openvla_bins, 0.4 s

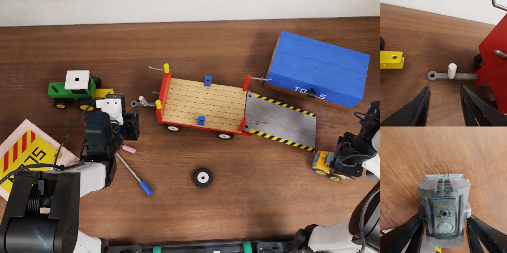R 404 100 867, -1 37 93, -44 83 -34, 51. L -170 -42 897, 23 -61 76, 96 2 -27, 40. Camera 898, 0 -36 -93

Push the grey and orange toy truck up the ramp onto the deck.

128 128 128 128 128 128 120 132 128 127 128 129 130 102
